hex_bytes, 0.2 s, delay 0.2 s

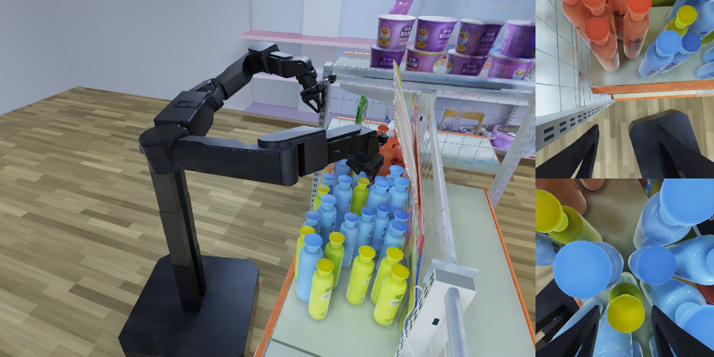R 318 572 856, 27 94 23, 63 1 -78, 51. L 204 470 1184, 44 88 -19, -40 0 -92, 54. Base. Camera 770, 0 56 83, 100 0 0

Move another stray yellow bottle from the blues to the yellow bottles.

7B97FF8887F07CD7F87C6800800800800800800707800800800
